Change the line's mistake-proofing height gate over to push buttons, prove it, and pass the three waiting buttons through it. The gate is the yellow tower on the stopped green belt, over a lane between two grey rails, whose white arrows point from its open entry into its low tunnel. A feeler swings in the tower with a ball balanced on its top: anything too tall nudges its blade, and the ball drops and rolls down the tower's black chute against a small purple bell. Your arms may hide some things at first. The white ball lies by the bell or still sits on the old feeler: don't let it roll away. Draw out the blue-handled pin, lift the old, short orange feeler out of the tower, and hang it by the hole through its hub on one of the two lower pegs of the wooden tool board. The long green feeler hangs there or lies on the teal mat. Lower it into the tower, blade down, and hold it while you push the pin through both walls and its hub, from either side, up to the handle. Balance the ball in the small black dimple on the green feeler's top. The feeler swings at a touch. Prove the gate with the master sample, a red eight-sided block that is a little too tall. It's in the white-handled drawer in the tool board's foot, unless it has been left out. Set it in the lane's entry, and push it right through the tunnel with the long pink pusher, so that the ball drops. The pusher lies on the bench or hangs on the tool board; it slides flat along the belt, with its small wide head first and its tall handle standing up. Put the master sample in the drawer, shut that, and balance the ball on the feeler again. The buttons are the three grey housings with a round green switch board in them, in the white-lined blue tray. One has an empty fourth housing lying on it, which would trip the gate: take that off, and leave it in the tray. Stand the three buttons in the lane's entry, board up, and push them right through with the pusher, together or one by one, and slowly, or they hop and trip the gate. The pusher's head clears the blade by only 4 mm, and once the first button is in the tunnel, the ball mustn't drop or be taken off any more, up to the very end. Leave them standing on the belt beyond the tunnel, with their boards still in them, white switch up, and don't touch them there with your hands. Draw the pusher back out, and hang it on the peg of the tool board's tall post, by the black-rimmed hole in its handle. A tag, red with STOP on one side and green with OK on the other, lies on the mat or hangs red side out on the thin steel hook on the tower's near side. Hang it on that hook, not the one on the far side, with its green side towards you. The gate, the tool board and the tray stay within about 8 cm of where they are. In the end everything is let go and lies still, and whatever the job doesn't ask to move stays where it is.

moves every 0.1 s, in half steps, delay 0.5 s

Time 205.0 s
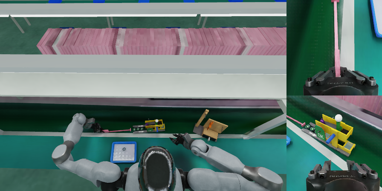C555 R552800356459574553579500562037e650716262 L401838385547588503506500400012e373735300

L528500500
L528500502
L530502502
L530502502
L528500502
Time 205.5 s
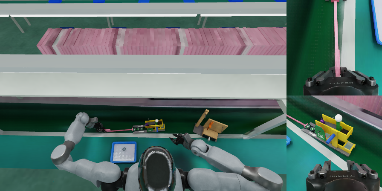C555 R552800356459574553579500562037e650716262 L408836385544590503507500400012e372734300

L528500502
L530500502
L530500500
L530500502
L528502502
